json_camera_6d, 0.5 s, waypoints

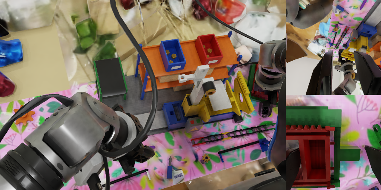R 304 12 814, 22 54 82, -28 84 -47, 81. L 3 83 524, 42 31 85, -46 -74 49, 27. Camera 715, 10 -45 -89
{"right": {"position": [0.304, 0.012, 0.814], "rotation": [0.934, 0.123, -0.335, -0.279, 0.836, -0.473], "gripper": 0.081}, "left": {"position": [0.003, 0.083, 0.524], "rotation": [-0.782, 0.600, 0.170, -0.458, -0.738, 0.494], "gripper": 0.027}}

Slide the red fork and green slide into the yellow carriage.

{"right": {"position": [0.304, 0.012, 0.814], "rotation": [0.934, 0.120, -0.335, -0.278, 0.834, -0.477], "gripper": 0.050}, "left": {"position": [0.003, 0.083, 0.524], "rotation": [-0.782, 0.599, 0.171, -0.458, -0.738, 0.496], "gripper": 0.028}}
